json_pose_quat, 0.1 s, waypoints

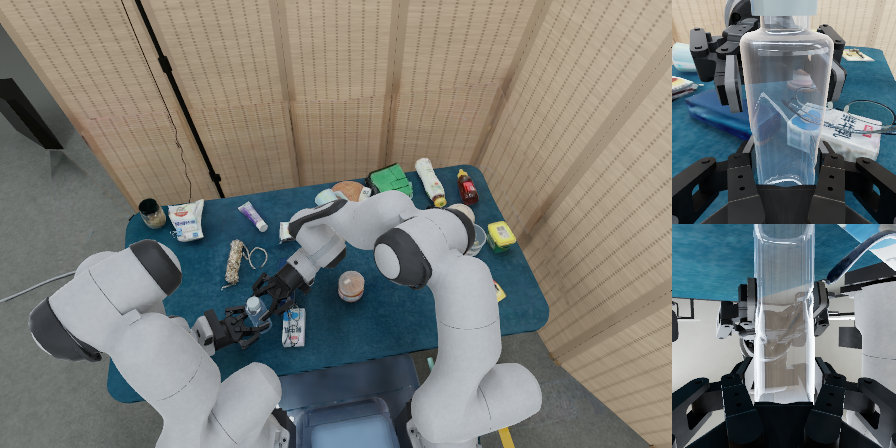R 314 238 123, -64 75 -16, -76 -65 1, 53. L 312 239 60, 45 -84 -31, -88 -47 0, 45. Camera -126 19 1161, 57 -2 -82, -6 -100 -2
{"right": {"position": [0.314, 0.238, 0.123], "rotation": [0.267, -0.692, 0.320, 0.589], "gripper": 0.053}, "left": {"position": [0.312, 0.239, 0.060], "rotation": [0.301, 0.694, -0.415, 0.506], "gripper": 0.045}}

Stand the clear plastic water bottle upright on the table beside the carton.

{"right": {"position": [0.318, 0.233, 0.126], "rotation": [0.268, -0.691, 0.320, 0.589], "gripper": 0.068}, "left": {"position": [0.311, 0.239, 0.060], "rotation": [0.302, 0.693, -0.414, 0.507], "gripper": 0.006}}
